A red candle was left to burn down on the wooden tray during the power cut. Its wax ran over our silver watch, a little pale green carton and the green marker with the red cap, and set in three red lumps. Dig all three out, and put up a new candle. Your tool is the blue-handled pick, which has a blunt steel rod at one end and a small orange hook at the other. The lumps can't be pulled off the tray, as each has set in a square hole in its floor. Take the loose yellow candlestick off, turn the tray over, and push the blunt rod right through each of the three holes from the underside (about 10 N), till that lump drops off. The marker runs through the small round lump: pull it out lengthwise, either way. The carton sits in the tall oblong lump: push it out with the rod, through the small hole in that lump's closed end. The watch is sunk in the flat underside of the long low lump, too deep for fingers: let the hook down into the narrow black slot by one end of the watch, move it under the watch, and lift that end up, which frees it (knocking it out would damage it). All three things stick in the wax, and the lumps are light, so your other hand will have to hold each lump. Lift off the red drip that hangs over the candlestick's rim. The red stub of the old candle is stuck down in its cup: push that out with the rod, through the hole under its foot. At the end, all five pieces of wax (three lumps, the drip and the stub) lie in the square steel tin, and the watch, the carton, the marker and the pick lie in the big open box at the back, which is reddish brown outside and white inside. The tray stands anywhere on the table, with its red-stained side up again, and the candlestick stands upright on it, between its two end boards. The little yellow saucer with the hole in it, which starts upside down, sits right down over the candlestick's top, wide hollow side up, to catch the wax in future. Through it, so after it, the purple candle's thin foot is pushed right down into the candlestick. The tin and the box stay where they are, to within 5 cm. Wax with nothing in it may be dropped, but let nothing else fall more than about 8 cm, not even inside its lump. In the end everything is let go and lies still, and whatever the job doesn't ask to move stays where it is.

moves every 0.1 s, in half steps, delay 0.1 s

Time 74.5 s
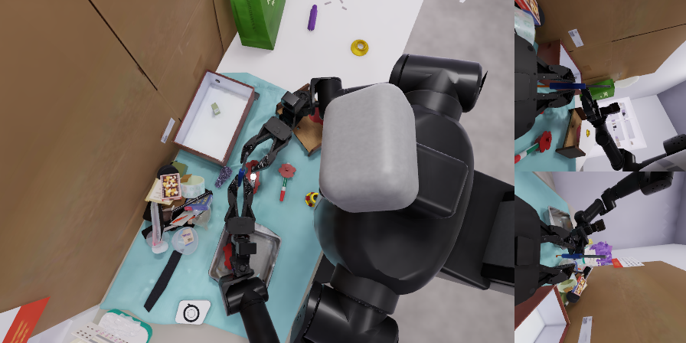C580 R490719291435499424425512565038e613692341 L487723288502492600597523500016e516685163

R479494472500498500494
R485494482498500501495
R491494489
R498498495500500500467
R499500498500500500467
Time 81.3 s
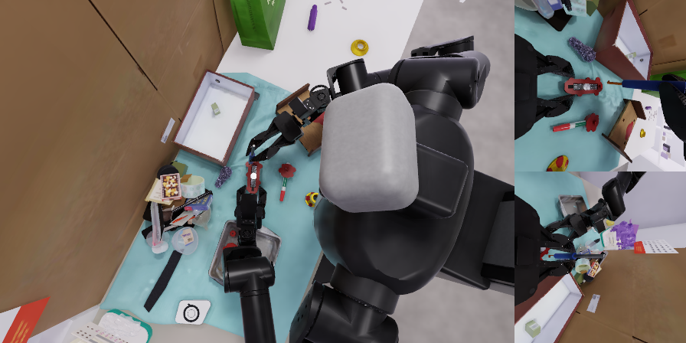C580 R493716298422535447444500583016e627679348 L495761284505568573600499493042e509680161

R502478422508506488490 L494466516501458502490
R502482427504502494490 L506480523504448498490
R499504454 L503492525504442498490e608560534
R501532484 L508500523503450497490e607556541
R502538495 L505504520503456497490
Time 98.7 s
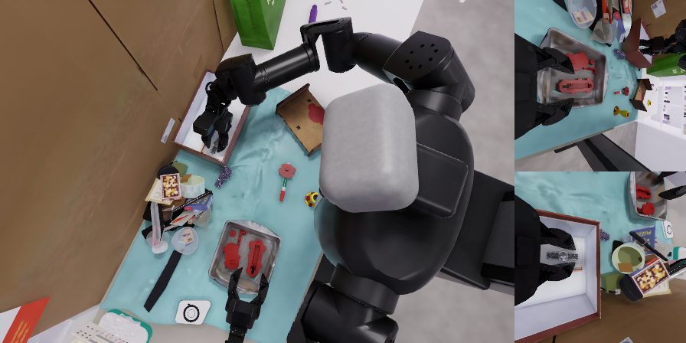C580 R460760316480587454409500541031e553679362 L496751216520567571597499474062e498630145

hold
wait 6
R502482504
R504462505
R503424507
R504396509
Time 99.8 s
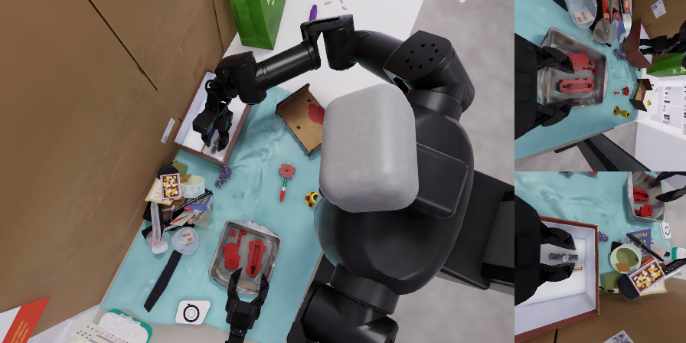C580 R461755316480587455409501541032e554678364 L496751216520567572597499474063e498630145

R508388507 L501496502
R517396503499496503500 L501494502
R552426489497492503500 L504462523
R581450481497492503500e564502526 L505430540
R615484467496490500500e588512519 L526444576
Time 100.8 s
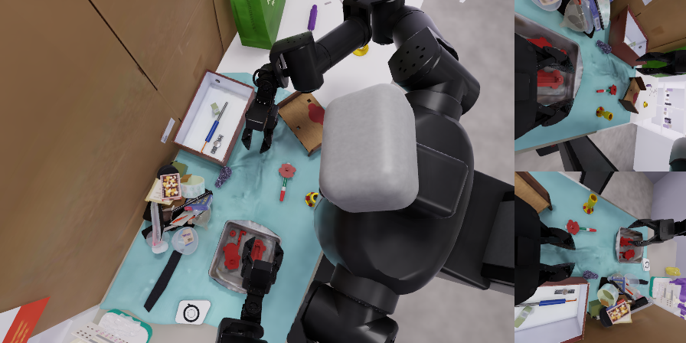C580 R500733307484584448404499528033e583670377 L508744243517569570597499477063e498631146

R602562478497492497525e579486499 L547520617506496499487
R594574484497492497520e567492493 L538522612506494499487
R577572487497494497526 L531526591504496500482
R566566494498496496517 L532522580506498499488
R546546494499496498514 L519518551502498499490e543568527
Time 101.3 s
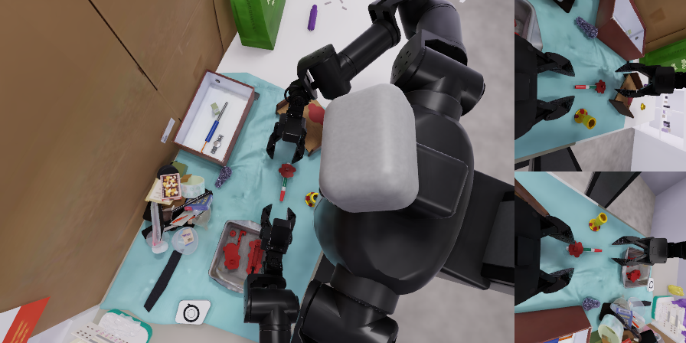C580 R521747302487582444402499521065e599667377 L519752268515568572598500479047e514663146

R532532498499498498507 L512512532501498497495e531544519
R515514500 L501502517
R510506502 L500502504
hold
hold
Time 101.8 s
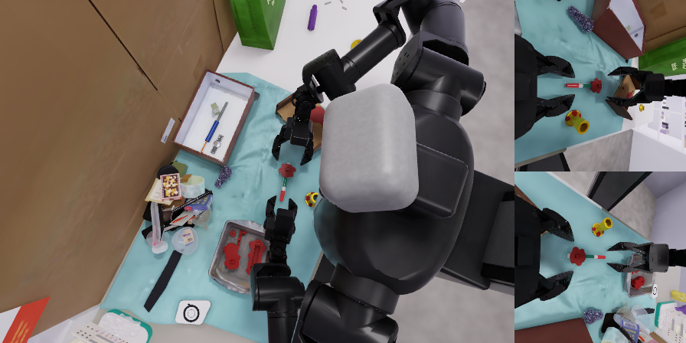C580 R526753301488582444402499519075e602666377 L521754274515567573598500480041e520673150

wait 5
R497510493 L501508511
R496522486 L502516519
R496540476 L506528532
R492550468 L506536541
R495542469 L508530536
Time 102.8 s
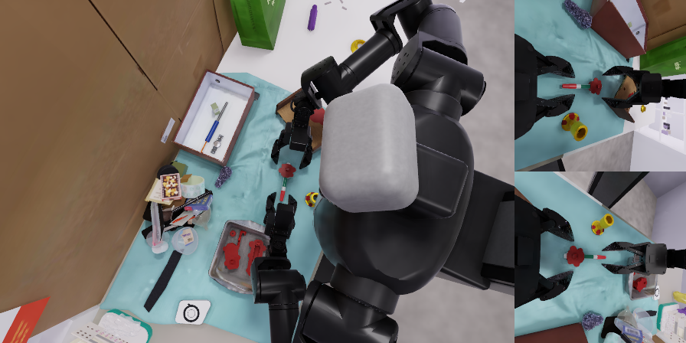C580 R525758298488582444402499519075e601670375 L522759278515567573598500480041e522677153

R497532479 L505520526
R498520490 L504512514
R497512493 L501506508
R497506497502502499460 L499504503500502500460
R497504499502502499460 L500502500500502500460
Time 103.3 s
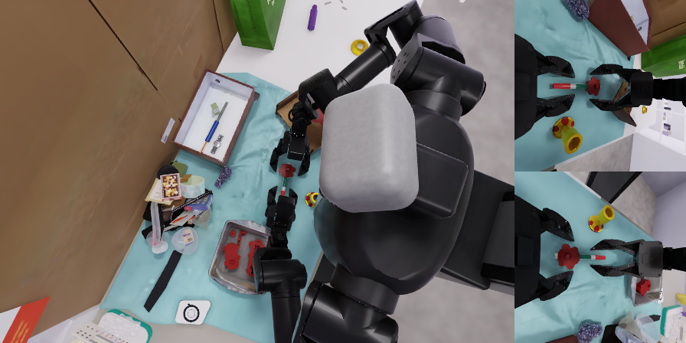C580 R525764294489582444402500520071e600676371 L523763283515567573598500480036e523683158

R499500498500500500460 L498500501501500502470
R501500497497498499460 L498498501501500502488
R501500497498498501460 L498498501500500500488
R501500497500500500460 L500498500500500500488
hold
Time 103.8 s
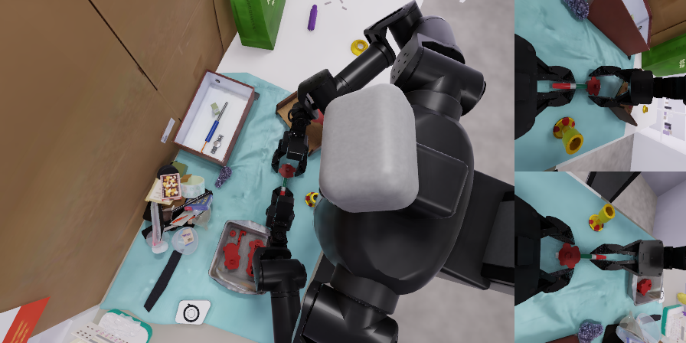C580 R525764294488582444402500520060e599676371 L523763283515567573598500479013e523683159

hold
hold
hold
R501496502 L498494495
R502494504 L497492488
R504488514 L494486477
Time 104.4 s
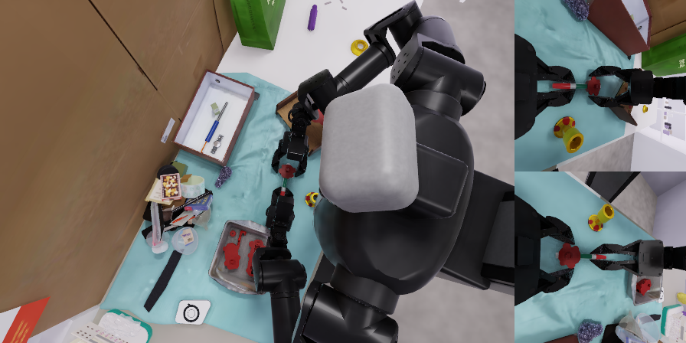C580 R525764293488582444402500520060e600675371 L523762282515567573598500479013e523682158

R504484523 L491482467
R503484530 L486482460
R504482527 L488482459
R503486525 L490486463
R502486519 L492488468
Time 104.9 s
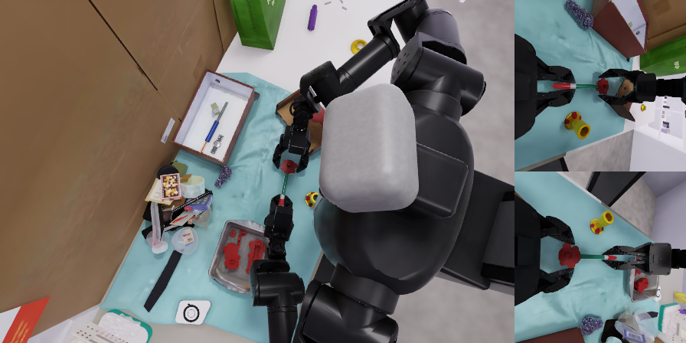C580 R526759297488582444402500520060e601672374 L521758275515567573598500479013e520675152

R502488510 L495490480
R501492508 L496494486
R500496504 L498496495
hold
hold
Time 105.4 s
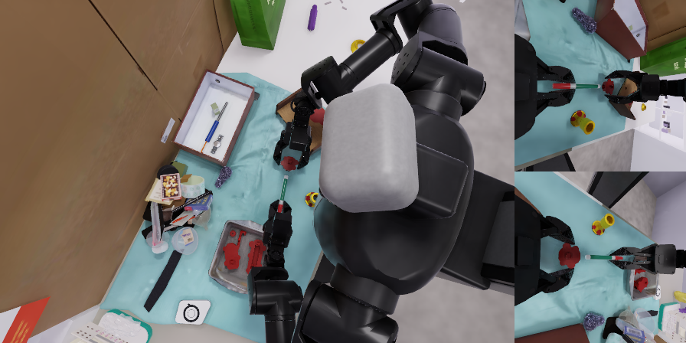C580 R526757299488582444402500520060e602669375 L520756271515567573598500479013e518670149

hold
L484484503
L465468505
L426442512
L399422515
L390418539499502507490
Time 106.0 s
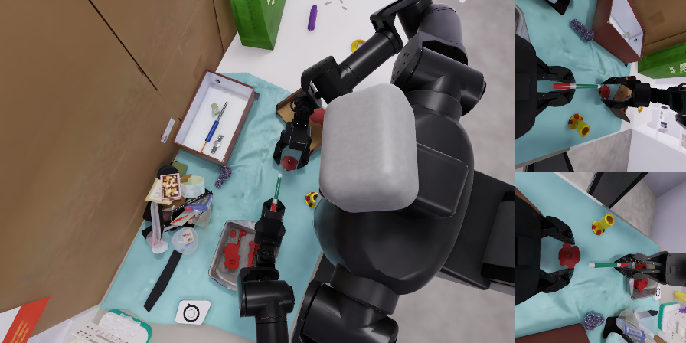C580 R526757299488582444402500520060e602669375 L512748272517567572598498479013e514669150

L399424557494506507490
R474476457483496516490 L415430594494508507490e448586598
R450450415466490531490 L422436617493510508490e428590636
R442448397466490535490 L437440632494514505490
R437454397472492535490 L433444632492516506490
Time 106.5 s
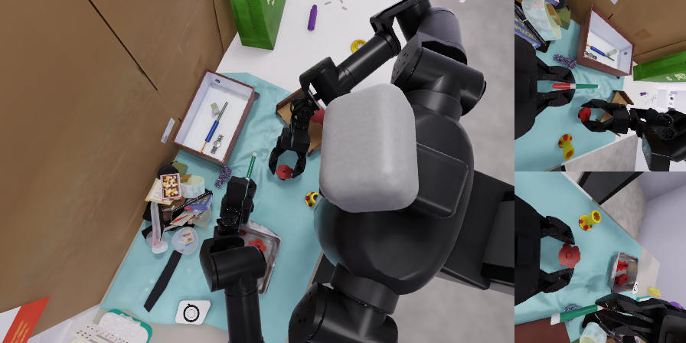C580 R519750288480570431402487516060e601673372 L490733290519574565596499473013e500680170

R439460385480492533490 L437454628490514507490
R434466385489492534490e473576431 L439458627490512507490
R434464379493492534490e466578421 L449480629493510503490
R434468379496494530490 L450496631495506502490
R436478380497494528490 L465528617
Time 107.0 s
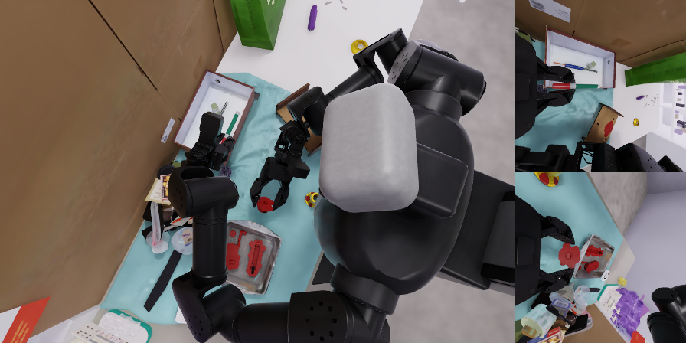C580 R502740259467552422409459511060e594689358 L475724322523579557593500463013e479679207

R438484383497494528490 L473546609
R453506403499496518490 L486568570
R468524420499498507490e467530432 L494574540
R478532437e475524441 L499588516
R482534447 L507598506
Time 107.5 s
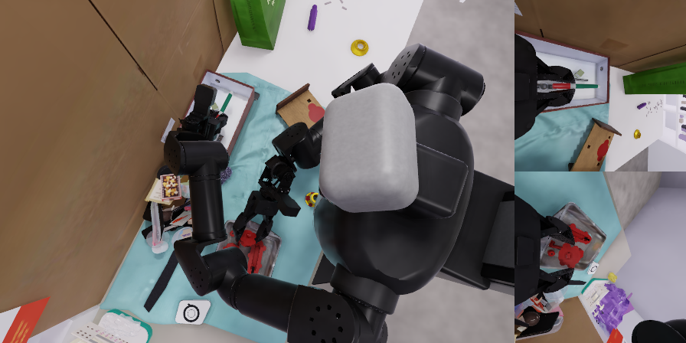C580 R489741234461546420417445509060e582699341 L470738342522579557593501462013e481678227

R490526463 L506590499
R493516475 L506578499
R495506489 L505552502
R498500495 L504534500
R499498498500500500519 L503514501498500501522
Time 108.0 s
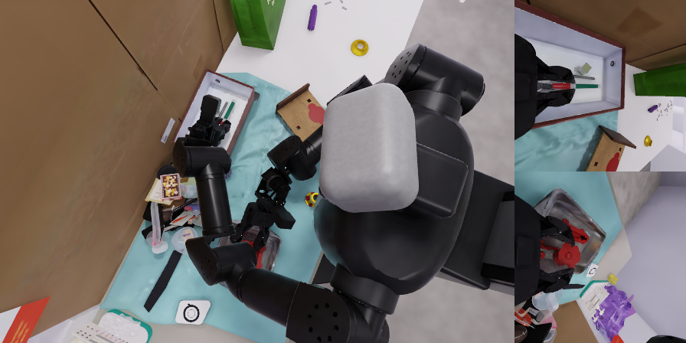C580 R487745228461546420417446509060e578701335 L471755342523580556593500462013e486682230

R499498498500500500519 L503508501498500501522
R498498496500500500516 L503504501500500500518
R498498496500500500507 L503502501500500500508
hold
hold
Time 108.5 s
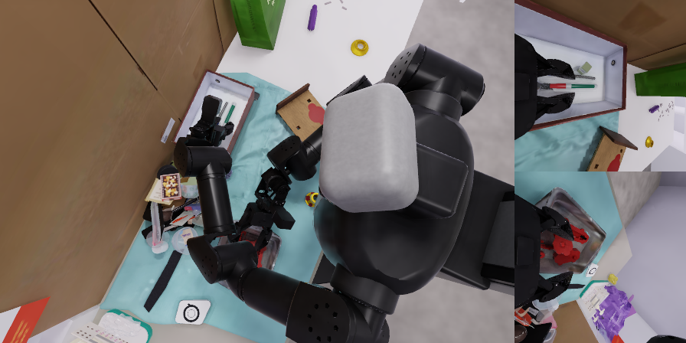C580 R487745228461546420417446509077e578701334 L471756342523580556593500463033e486682230

hold
hold
hold
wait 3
R508492518497504497500 L499490498
R514482535492508493500 L498478496
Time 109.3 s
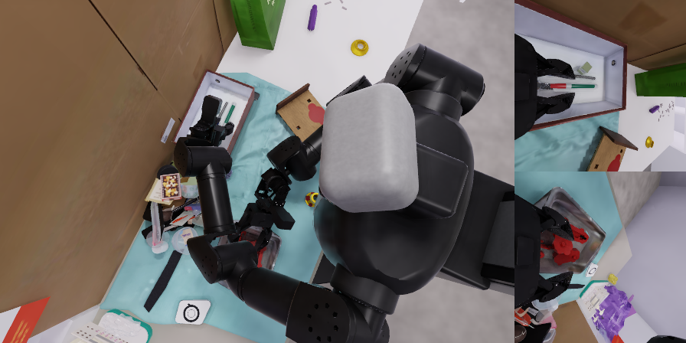C580 R487745228461545420416446510077e580701335 L471756342523580556593500463033e486682230

R529470573485516482500 L497450493
R539454599479520474500 L493428490
R543460619483524473500 L490412492
R541466624488526475500 L491408491
R543480628493528475495e600448547 L494414483
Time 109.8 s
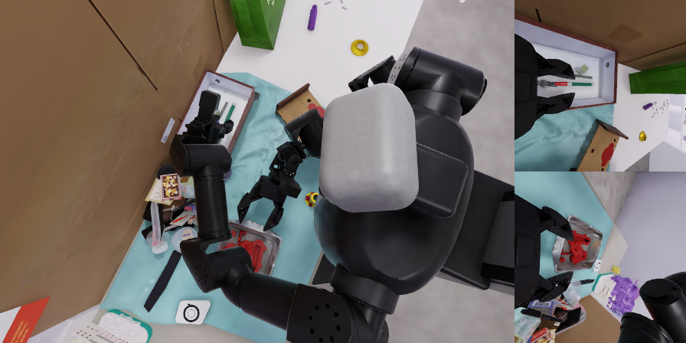C580 R495736250457543420411465530077e596695347 L472743340523580555593499463033e482680226

R539490634496528477495e596440542 L498422477504502500500
R543498637498528477492 L504442456508502499500
R541500642500530476495 L510456440510502498500
R543498638500530476493 L521482416511502495500
R543500638502530475495 L529496403513502494500
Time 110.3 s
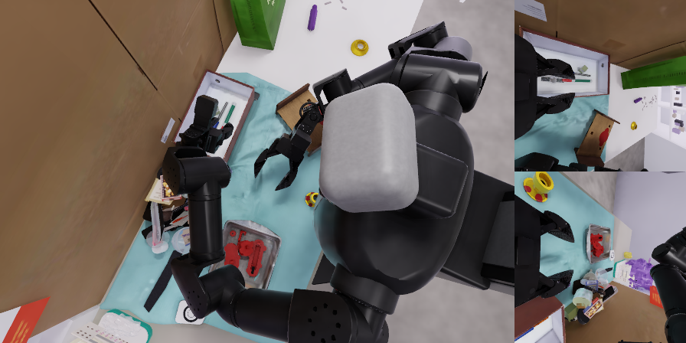C580 R505734284448550431417486553069e617678359 L474727330525577559592500461033e480678213

R551502635503530477493e564406526 L531506396513502494500
R557502630502530481495e571408505 L532506397513504494500
R572506623501532484500 L531506396513502494500
R580508622502534486500 L529508395513502494500
R590510615501536488500 L535508398513502494500
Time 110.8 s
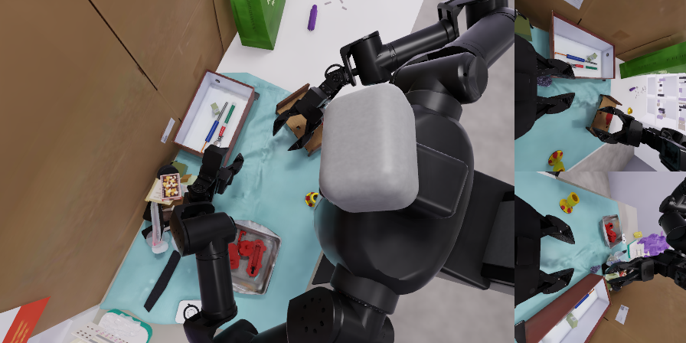C580 R519733317440559447433499574062e634655362 L483728305531567567591500458033e489680182

R597510612502538490500 L539510403513500494500
R602514612502538490500 L552512412511498495500
R603512611503538492500e557460395 L559514418510496493500
R603510611503540492500e544468399 L575514428510494493500e557446421
R602508612503540492500 L581518432508492494500e552442430
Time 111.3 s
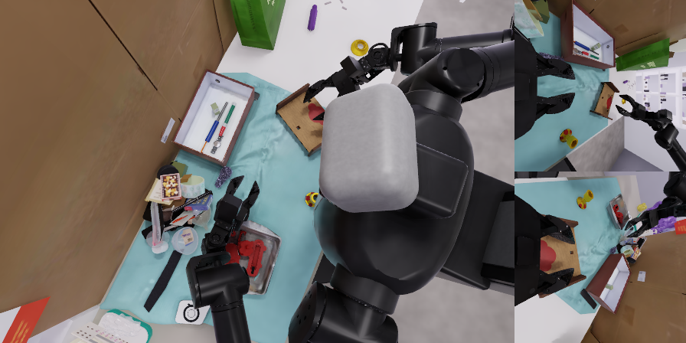C580 R543735344430564469461502592062e652642339 L495729284533556576591502459033e501670157

R602508612503538492500 L594516442510492493506
R601510610504538494500 L597516447508490494506
R600512608504538498500e508510439 L604518448508490494507
R600516608503538501500e504526446 L608516447507492492505
R592520610506540508500 L608520447507492490505
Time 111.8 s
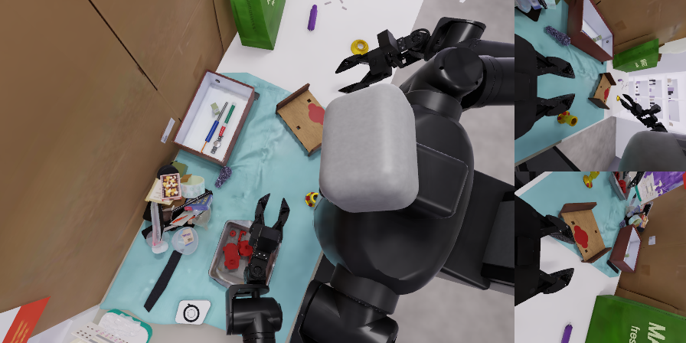C580 R568737371426567495494501600062e657640323 L517732272526547585595503469040e511656144

R587522608507538515500 L602522449507492492500e534486482
R586532602505538520500 L590532457506492493500e547508487
R585538600506538523500 L575540466506492493500
R582544597507538525500 L554550480503496497500
R580544598508538527500 L541558488
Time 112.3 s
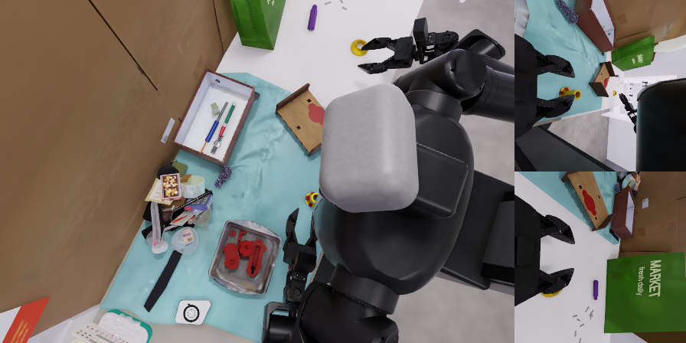C580 R590744397419553524527498596062e652657317 L539739262522539589597501475043e519656141

R568538586507532525500 L527546496
R556534574505528520500 L518538501
R536520554504520514500 L509526500
R522508538504512509500 L504518500
R514502520503506503500 L500508500
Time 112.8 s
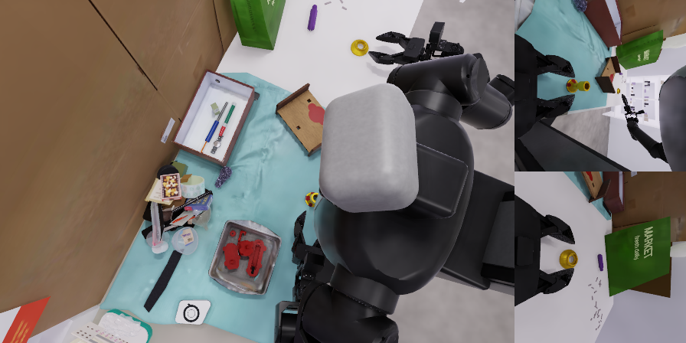C580 R604752414419537545548500588062e641676322 L545749261522540589597500476043e528663143

R505498511
R502498505
R502498504
R503498503
R503498503
R503498503
R502498504
R501496502
R501496502
R503498503
